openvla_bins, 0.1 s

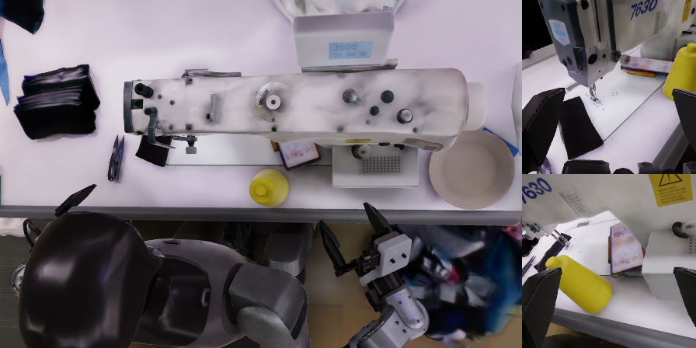R 139 71 691, -42 -83 38, 89 -29 36, 81. L -259 58 724, 73 -68 4, 69 73 -1, 81. Camera 863, -15 0 -99

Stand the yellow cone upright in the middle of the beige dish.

116 126 131 134 140 107 255 128 128 128 128 128 128 254
